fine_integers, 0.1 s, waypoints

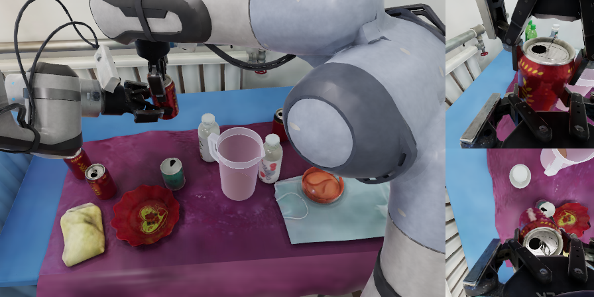R 549 87 316, 1 0 -100, -100 0 -1, 67. L 550 86 272, 31 -85 -42, -94 -35 1, 66. Camera -70 -38 818, 64 -2 -77, -6 -100 -2
54916,8704,31603,-22157,22123,-59,6698,55031,8587,27195,18321,-12695,11607,6617

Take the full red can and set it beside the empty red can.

54866,8805,31617,-22154,22267,2,8800,55031,8587,27195,18331,-12736,11630,2558
